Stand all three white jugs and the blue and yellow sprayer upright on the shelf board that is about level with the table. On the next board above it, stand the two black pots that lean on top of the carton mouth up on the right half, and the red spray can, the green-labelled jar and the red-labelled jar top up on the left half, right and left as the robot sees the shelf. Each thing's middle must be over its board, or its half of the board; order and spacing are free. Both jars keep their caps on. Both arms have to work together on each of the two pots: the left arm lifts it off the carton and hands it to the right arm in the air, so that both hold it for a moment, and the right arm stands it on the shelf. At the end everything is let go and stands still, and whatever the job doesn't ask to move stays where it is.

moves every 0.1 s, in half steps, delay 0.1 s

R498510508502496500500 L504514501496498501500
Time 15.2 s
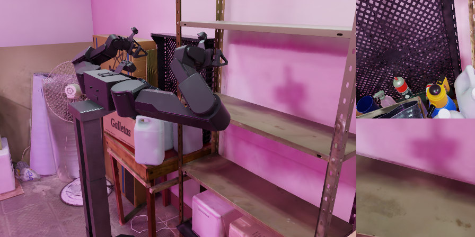C520 R540554559576532556564473428096e519569465 L452556680577534554545530416099e356570690

R494520515502492500500 L510526502493498503500
R490554535501478504500 L525566500486496509482
R483578549505468505500 L539606499476494515482
R479606557504462509500 L552640489470498522472e566492525
R472614567504456509500 L549646493468496521483e570494524
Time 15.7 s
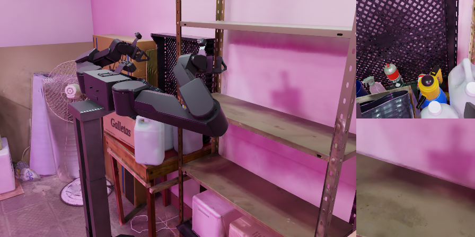C520 R539563569565528571576478439096e518572464 L456568681573543553551519416075e362570693

R470620569506456510500 L536650494470494524477
R468624569505458513500 L528652492470496524488
R460620567503466515500 L514660493472496524493
R453606571506472512500 L502656498474496523500
R424596579508470510500 L494650501477496521500
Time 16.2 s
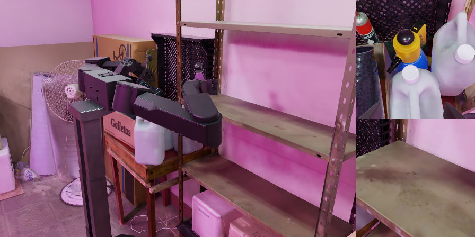C520 R530587586534523591594486468096e521579467 L463602681562565544553506416047e373575697

R411594574508474510500 L488638506479494520500
R398586569508476510495 L490610506484496515500
R380582569508474510495 L492584508487496511500
R378576568510474510493 L493554511492496508500
R378580566509474512495 L495534511495496505500
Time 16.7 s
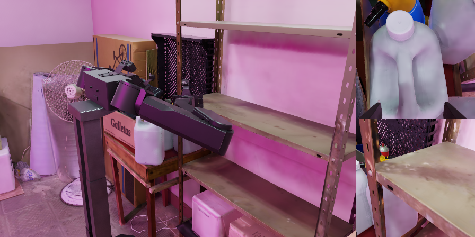C520 R511606605517515597598491484093e534596490 L461628680553578534554500416047e374586697

R387578564508476510493 L498516510
R397582565506480510495 L498512508
R409580565508484508494 L501508506
R407582565506482508495 L501508506
R424572554505486505494 L499508506
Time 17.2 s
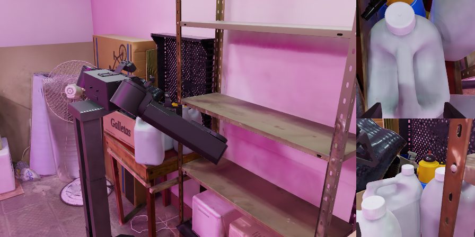C520 R485622621498504600600498502086e535619517 L461631680552579533555499416047e373588697

R440560546503490505500 L498508508
R461544528502494502500 L499506504
R471530518502494502500 L500504502
R484518509
R488516506
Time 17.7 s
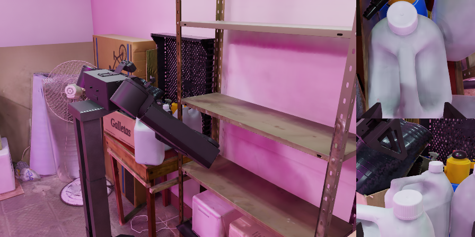C520 R474631630491500600600500509083e531630528 L461631681552579534555499417047e373588697

R489512502
R490510500
R492508498
R492508498
R492508498
R492508498
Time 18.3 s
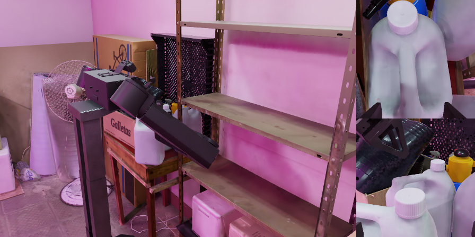C520 R473632630491500600600500509083e530631529 L461632681551579533555499417047e373588697

R494504499
hold
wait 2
R494504507500508500495
R491508514500514500505
R471516526499520504490
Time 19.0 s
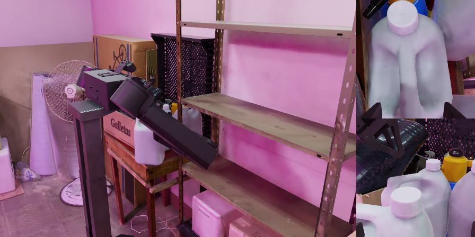C520 R473633631495500600600499505081e528633532 L461632681551579533555499417047e373588697

R472518531500530502494
R472520543497522503495
R478518550497512503500
R506510553498510498500
R515504553
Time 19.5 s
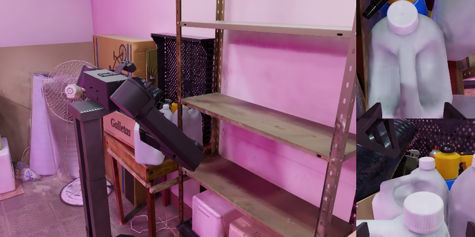C520 R468636640513500599599501487074e517644548 L461632681551579533555499417047e373588697

R516498545
R519496535
R516492520500502498460
R516490512502502498460
R511488507502500498460
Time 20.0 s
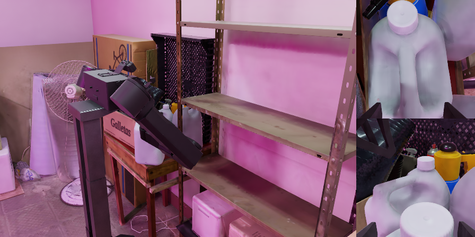C520 R468637647514501599599501486052e515644552 L461632681551579533555499417047e373588697

R509492506500500500460
R509492504500500498463
R509492504500500498463
R507492504500502498463
R510482492
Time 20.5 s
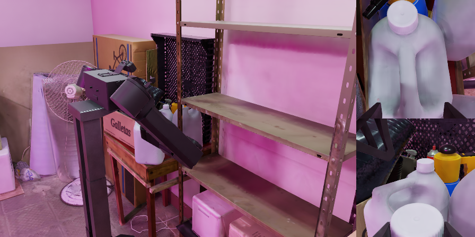C520 R469637647514501599599500486038e516643553 L461632681551579533555499417047e373588697

R506468483
R501462478
R497460477504496501490
R496476483
R499484487
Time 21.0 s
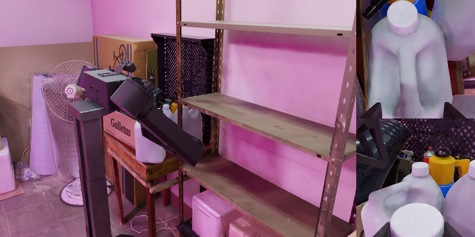C520 R471633645515503599599500485038e518641553 L461632681551579533555499417047e373588697

R498490491
R497490493
R497490493
R497490493
R497492495
R498496498
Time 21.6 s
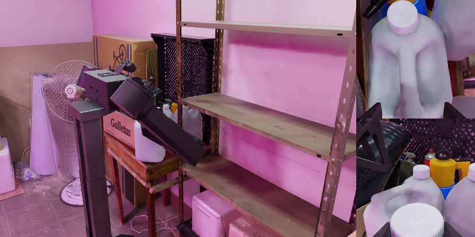C520 R471631644514502599599501486038e518640552 L461632681551579533555499417047e373588697

hold
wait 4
R508500492500502500490
R514500483500504500490
R537500455500510500490
R553500432500514500490
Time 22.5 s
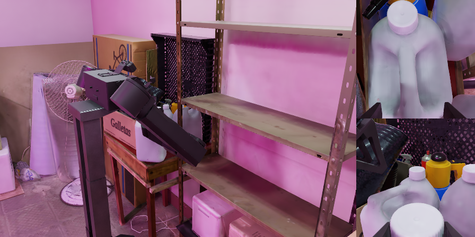C520 R473630642517501599599500483038e520640549 L461632681551579533555499417047e374588697

R571502404500518502490 L505518505500496500500
R578502391497520503490 L510538510500492500500
R580506383497522505490 L518568519500490502500
R578504384499522504490 L529586519500492502500
R581504387499522504490 L530584523499494504500
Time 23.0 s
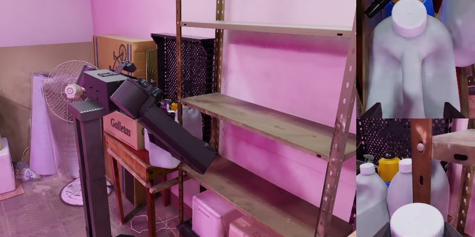C520 R493629618534499594594498466038e526635525 L463639684551578537560499420047e376592697

R585508388497522505490 L529566525
R588510387497522505490 L526542522
R586512384497522503490 L519530517
R588514385498520502490 L511514507500500500460
R590518385496520501490 L506504501500500500460
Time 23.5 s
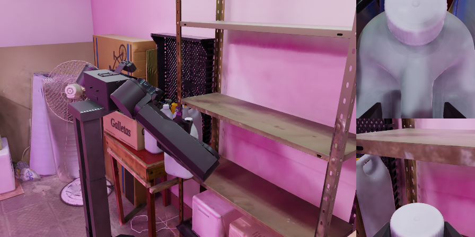C520 R514629591549499587587501451038e525621489 L468652689548579538562501421040e380600697

R596516385496522499490 L505500497498500498467
R596522387496522499490 L504500499500500500486
R603532384492522498490 L504500499500500500488
R605536382490522498490 L504498499500500500488
R609532381490524498490 L504496499500500498488
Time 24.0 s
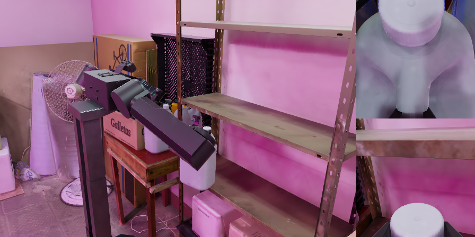C520 R535630565561498579579503439038e518594464 L468652688549579537561500421013e381600697

R607534381492524500490 L504498501
R606532377492522498490 L503486497
R607534373490522498490 L499476496
R612534370490524498490 L499468494
R610536369492524500490 L501462494
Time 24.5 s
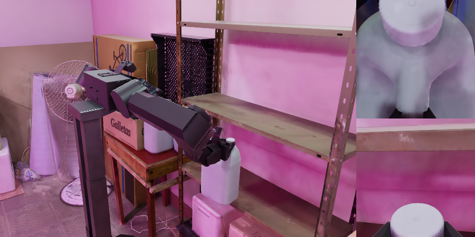C520 R557634540571498570570503429038e513575459 L468652688547580537562500422013e381600697

R613534372492522500490 L503468495503504497490
R619526373490520498490 L505476495503504495490
R629522378491518496490 L503482497
R636514383495518495490 L503484497
R643514397497514493490 L503484497
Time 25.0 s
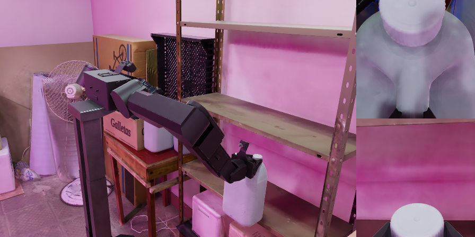C520 R581640515578502563563502422038e512574459 L468650688547580537562499422013e382599697

R644514410497510493490 L501484496
R643508432495510493490 L500486498
R638502445497512493490 L502488502
R619496482500512492490 L501492504
R610500505500512492490 L499496504
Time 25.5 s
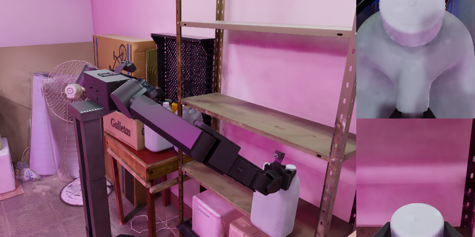C520 R610645504579503561561501421038e518588464 L469648687549579536561499421013e381598697

R575506511501508496490
R555512500503508497490
R526516485500506498490
R520512474500508498490
R508508483500506500528
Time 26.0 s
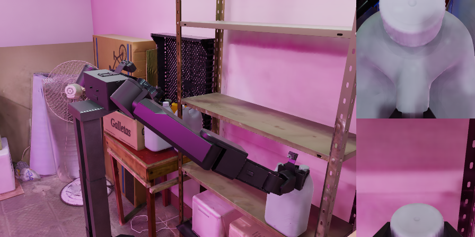C520 R622648509580501560560501420038e524599473 L469648687549579537561499421013e381598697

R507504485498506500528
R503502495500502500526
R503502495502502500509
R504502493
R503502495
